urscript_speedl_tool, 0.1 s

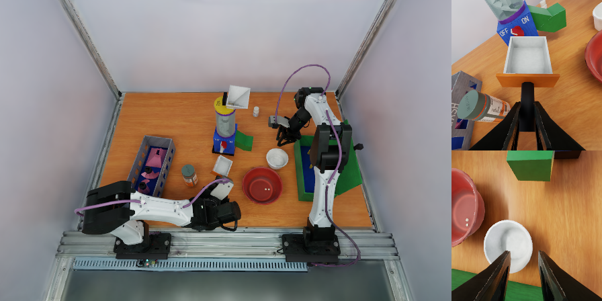R 213 867 554, -47 86 -21, 2 24 97, 30. L -50 848 352, 8 47 88, 86 41 -30, 15. Camera 966, -1 86 51, 100 1 0

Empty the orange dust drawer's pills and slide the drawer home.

speedl(in_tool([0.000, 0.000, 0.000, 0.00, 0.00, 0.00]), a=5) # right
rq_move(173) # right
speedl(in_tool([-0.089, -0.023, 0.119, -0.18, 0.05, -1.01]), a=5) # left
rq_move(231) # left
